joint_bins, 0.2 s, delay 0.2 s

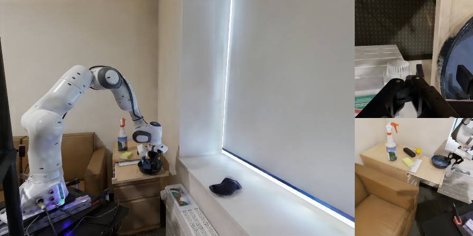R joints -12 39 -3 -119 43 159 -12, 564 -154 19, 17 17 -97, 69 69 24, 50. Camera -382 -806 542, 89 44 -14, 45 -89 2

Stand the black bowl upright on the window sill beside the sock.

128 128 128 128 128 128 127 141
